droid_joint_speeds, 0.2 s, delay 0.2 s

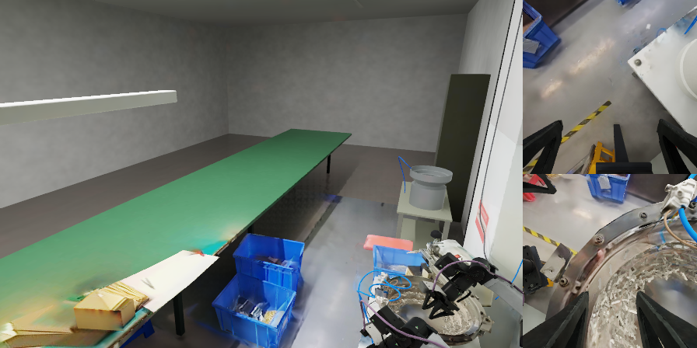R joints 27 100 131 -90 -22 -31, 295 -10 136, 27 55 -79, 90 -44 0, 44. L joints 13 73 91 -79 6 11, 274 273 64, 49 1 -87, -1 -100 -1, 90. Camera -324 991 990, 85 -42 -30, -45 -89 0

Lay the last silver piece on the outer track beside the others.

[0.00, -0.01, -0.03, 0.02, 0.00, 0.00, 0.50, 0.00, 0.00, 0.00, 0.00, 0.00, 0.00, 0.00]
